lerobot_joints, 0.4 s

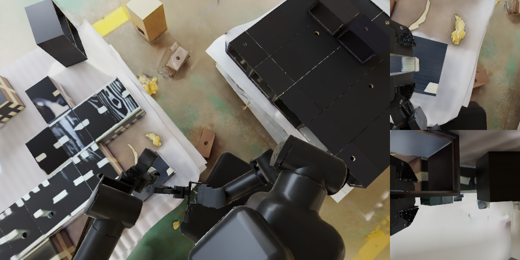R joints 4 -7 60 -79 79 34 -28, 358 102 106, 90 44 0, 0 0 100, 10. L joints -88 30 -92 -115 54 72 -28, 379 19 212, 0 -24 -97, -100 6 -1, 23. Camera 227 -84 1056, 10 -16 -98, -86 -51 0
{"right_j1.pos": 4.2, "right_j2.pos": -7.3, "right_j3.pos": 60.5, "right_j4.pos": -78.7, "right_j5.pos": 78.7, "right_j6.pos": 33.6, "right_j7.pos": -27.9, "right_grip.pos": 12, "left_j1.pos": -87.8, "left_j2.pos": 30.5, "left_j3.pos": -92.3, "left_j4.pos": -114.8, "left_j5.pos": 54.1, "left_j6.pos": 71.6, "left_j7.pos": -28.1, "left_grip.pos": 28}

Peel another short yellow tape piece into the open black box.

{"right_j1.pos": 4.2, "right_j2.pos": -7.3, "right_j3.pos": 60.5, "right_j4.pos": -78.7, "right_j5.pos": 78.7, "right_j6.pos": 33.6, "right_j7.pos": -27.9, "right_grip.pos": 0, "left_j1.pos": -74.2, "left_j2.pos": 44.9, "left_j3.pos": -71.8, "left_j4.pos": -113.2, "left_j5.pos": 84.6, "left_j6.pos": 83.4, "left_j7.pos": 7.6, "left_grip.pos": 12}
